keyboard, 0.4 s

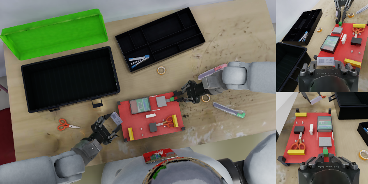R 146 1287 236, -67 73 -13, -19 0 98, 14. L -87 1245 148, 45 66 60, 60 27 -75, 52. Camera 1343, 0 98 20, 100 0 0

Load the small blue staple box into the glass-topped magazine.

R> d1 x14 L> d85 f4 w38 k12 e14 j5 x41
